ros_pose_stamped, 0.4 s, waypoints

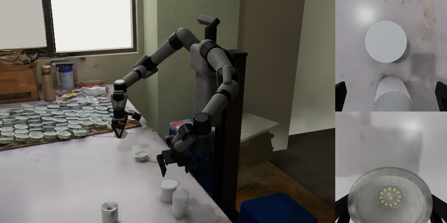R 446 -61 83, -2 -1 -100, 38 93 -2, 74. L 375 518 144, -3 -30 -95, -100 5 1, 89. Camera 845 1693 849, -33 -88 -34, -94 35 0
right_pose: {position: {x: 0.4459, y: -0.0615, z: 0.0830}, orientation: {x: -0.191, y: -0.981, z: 0.007, w: 0.007}}
right_gripper: {position: 0.0740}
left_pose: {position: {x: 0.3751, y: 0.5179, z: 0.1436}, orientation: {x: 0.680, y: -0.717, z: 0.103, w: 0.115}}
left_gripper: {position: 0.0892}

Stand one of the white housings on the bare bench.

right_pose: {position: {x: 0.4555, y: -0.0083, z: 0.0815}, orientation: {x: -0.132, y: -0.991, z: 0.000, w: -0.002}}
right_gripper: {position: 0.0688}
left_pose: {position: {x: 0.3751, y: 0.5179, z: 0.1435}, orientation: {x: 0.680, y: -0.717, z: 0.102, w: 0.116}}
left_gripper: {position: 0.0891}
